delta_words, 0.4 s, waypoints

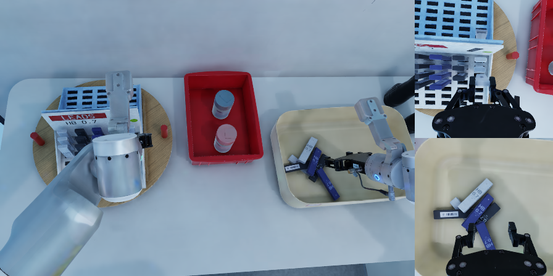R 392 760 251, -8 91 42, 97 -1 22, 50. L -94 690 259, -7 86 50, 99 -1 14, 19. Camera 868, 9 93 36, 100 -10 0

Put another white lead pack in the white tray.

R left 40 down 33 away 49 tipnear 8 cw 14 tipright 5 open 1 L right 0 close 12
